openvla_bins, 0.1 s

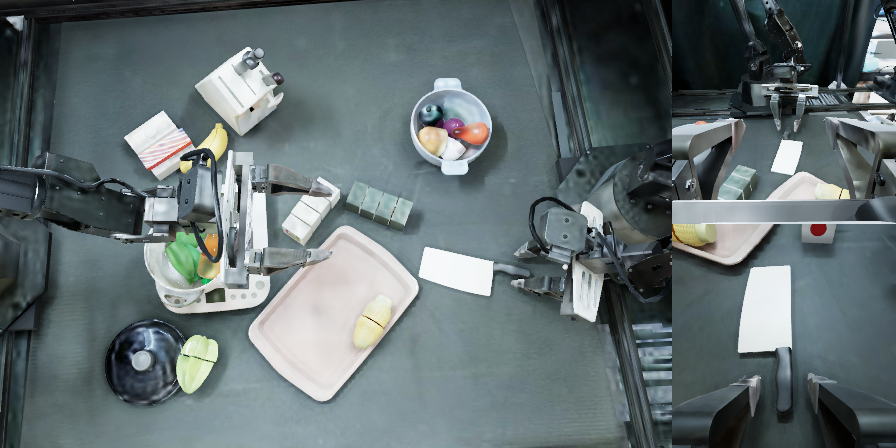R 261 64 789, -61 14 78, 24 -91 35, 36. L -15 -2 628, 100 3 2, -2 95 -30, 65. Camera 798, -1 -29 -96

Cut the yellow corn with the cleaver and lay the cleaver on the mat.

128 129 130 128 128 128 138 128 128 128 128 128 128 255
